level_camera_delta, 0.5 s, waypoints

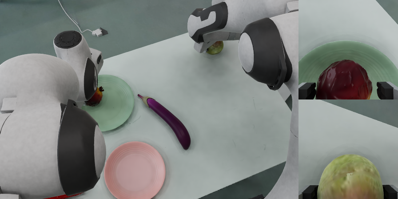R 245 872 655, 1 100 0, 76 -1 66, 76. L -205 851 438, 0 100 -1, 33 1 94, 75. Camera 921, 0 90 43, 100 0 0

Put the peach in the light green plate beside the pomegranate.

R492471497500501502493 L493438421499484500488
